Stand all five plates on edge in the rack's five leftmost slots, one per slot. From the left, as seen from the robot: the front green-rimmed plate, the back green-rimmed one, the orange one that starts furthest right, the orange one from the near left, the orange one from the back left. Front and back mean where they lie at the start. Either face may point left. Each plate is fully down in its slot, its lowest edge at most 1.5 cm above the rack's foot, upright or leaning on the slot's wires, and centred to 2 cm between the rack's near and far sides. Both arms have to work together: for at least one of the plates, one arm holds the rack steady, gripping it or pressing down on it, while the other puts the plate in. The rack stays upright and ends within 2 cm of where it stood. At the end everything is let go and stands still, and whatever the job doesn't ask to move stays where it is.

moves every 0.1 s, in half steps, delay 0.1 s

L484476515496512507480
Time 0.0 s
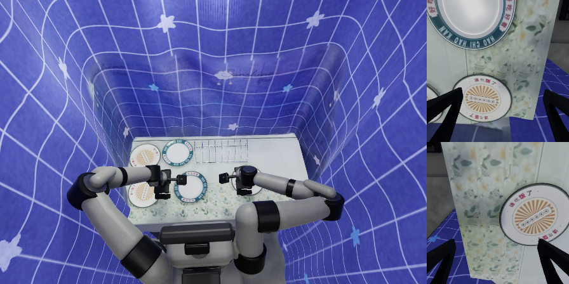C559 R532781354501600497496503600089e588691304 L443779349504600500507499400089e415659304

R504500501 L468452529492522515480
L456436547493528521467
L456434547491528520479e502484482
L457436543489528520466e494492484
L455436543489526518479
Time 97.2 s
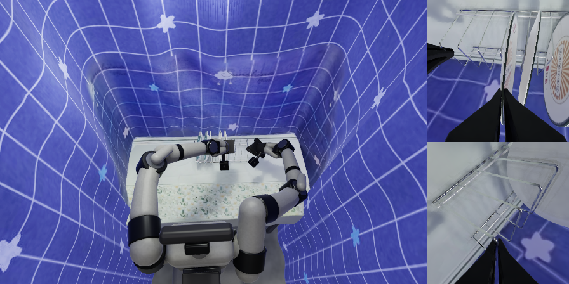C559 R544795414440571537435430529002e573723325 L515776405519585548402518506003e448685335

L499510504
L499510504
L500510502
L500510502
L498506501
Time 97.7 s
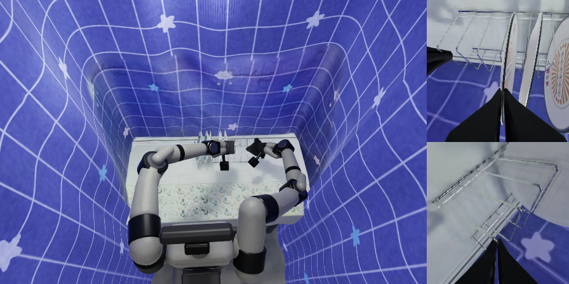C559 R544795414440571537435430529002e573723325 L516778406519585548402519506003e448687335

L498502501
hold
hold
L500500502500500500514
L500500502500500500511
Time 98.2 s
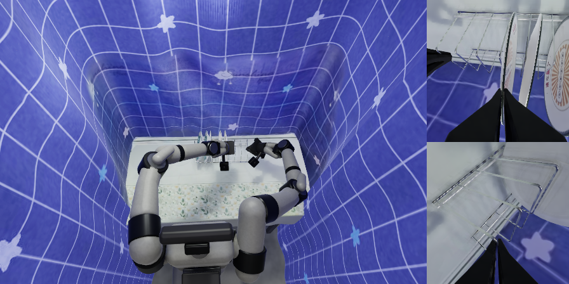C559 R544795414440571537435430529002e573723325 L515779406519585549402519506004e448687335

L500500502500500500508
hold
hold
hold
R500500500500500500526 L499490494
R500500500500500500526 L497482487
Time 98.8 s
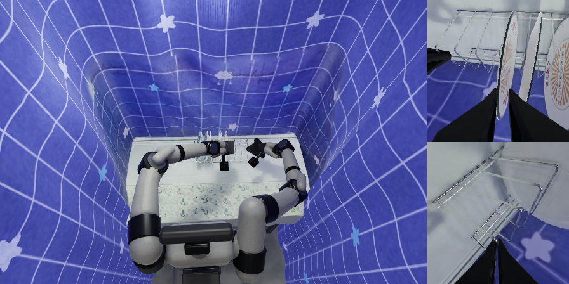C559 R544795414440571537435430529005e573723325 L515779406519585549402518506013e448687335

R500500500500500500520 L497482489
R512486495 L491472487
R522472487 L486460480
R526444494 L487442478
R523426506 L485430484
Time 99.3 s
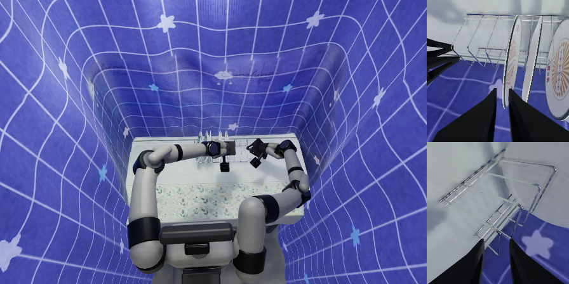C559 R547793411440572536435430530027e575721324 L516772401520585548402519508013e446681333

R508412525 L488432489
R496414534 L490440491
R492448523 L489470493
R491480510 L490490498
R494498501 L494498499
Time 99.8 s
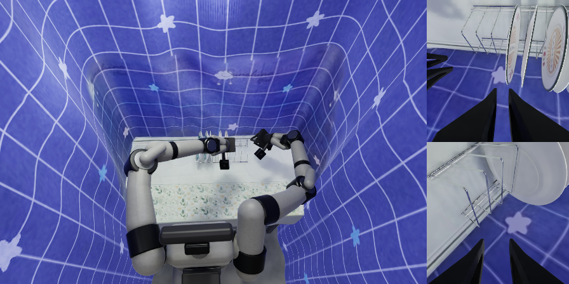C559 R550777416441572537434431529027e577713324 L515759399520584550402519507013e443672329

R494502499 L495500497
R496502499
R496502499
hold
hold
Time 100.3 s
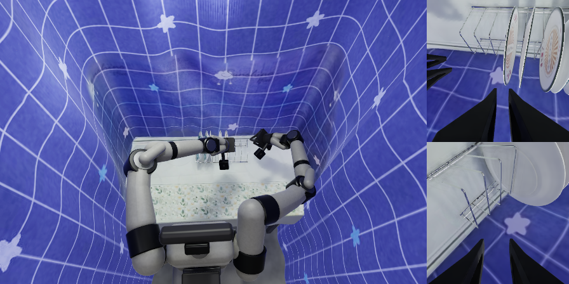C559 R549777416441572537434431529027e577713324 L514760398519585549402518506013e442672329

hold
hold
hold
hold
hold
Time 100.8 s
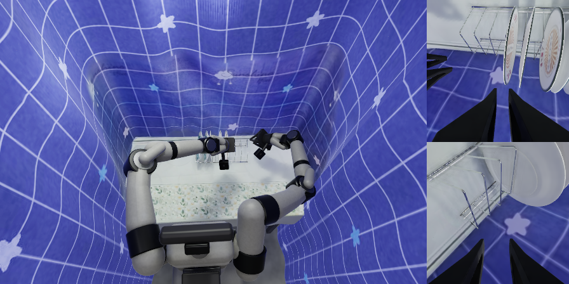C559 R549777416441572537434431529027e577713324 L514759398519585549402518506013e442672329

hold
hold
hold
hold
hold
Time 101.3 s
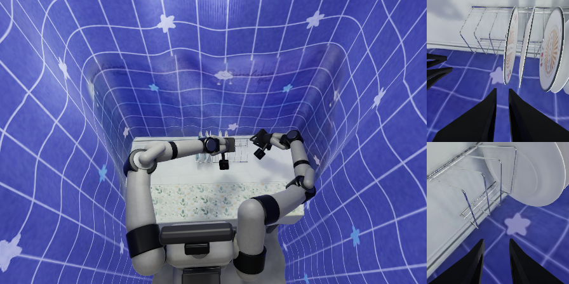C559 R549777416441572537434431529027e577713324 L514759398519585549402518506013e442672329

hold
hold
hold
hold
hold
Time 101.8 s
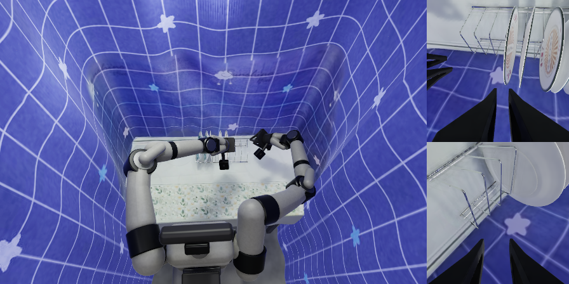C559 R549777416441572537434431529027e577713324 L514759398519585549402518506013e442672329

done
